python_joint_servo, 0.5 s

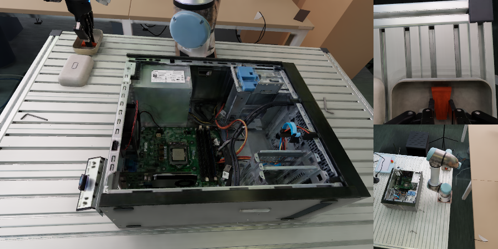R joints -18 -84 137 -144 -90 -194, 406 12 17, 0 0 -100, -6 -100 0, 23. Camera 129 734 483, -12 -59 -80, -99 6 10
arm.servo_j([-0.308, -1.460, 2.388, -2.508, -1.571, -3.391])
arm.gripper.move(0.023)

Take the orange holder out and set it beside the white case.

arm.servo_j([-0.307, -1.556, 2.347, -2.372, -1.571, -3.390])
arm.gripper.move(0.009)
